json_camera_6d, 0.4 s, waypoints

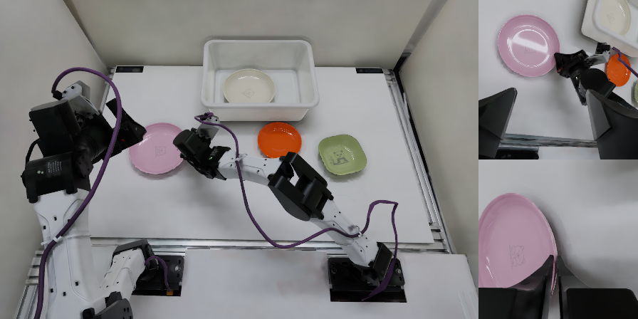R -174 -44 975, -31 -44 84, 86 23 45, 4. L -270 -55 683, 7 -44 89, 89 -38 -26, 87. Camera 877, 0 -46 -89
{"right": {"position": [-0.174, -0.044, 0.975], "rotation": [0.392, -0.867, -0.309, 0.865, 0.232, 0.445], "gripper": 0.004}, "left": {"position": [-0.270, -0.055, 0.683], "rotation": [-0.456, -0.811, -0.367, 0.887, -0.381, -0.261], "gripper": 0.087}}

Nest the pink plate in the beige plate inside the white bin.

{"right": {"position": [-0.166, -0.090, 0.901], "rotation": [0.387, -0.873, -0.298, 0.848, 0.210, 0.487], "gripper": 0.000}, "left": {"position": [-0.270, -0.055, 0.683], "rotation": [-0.456, -0.811, -0.367, 0.887, -0.381, -0.261], "gripper": 0.087}}
